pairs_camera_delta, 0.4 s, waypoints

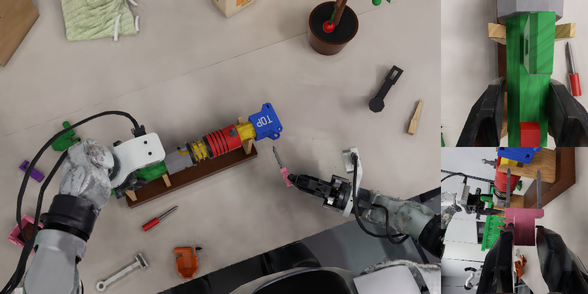R 132 62 889, -93 -31 18, 16 11 98, 18. L -143 49 880, 30 16 94, 39 88 -27, 30. Camera 940, 0 -30 -96

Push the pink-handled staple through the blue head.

R: position x=-14 y=-9 z=-9 rotation rx=-8.2 ry=-6.2 rz=+8.0 grip=-18 | L: position x=+2 y=+0 z=+0 rotation rx=+0.0 ry=+0.1 rz=+0.3 grip=-30
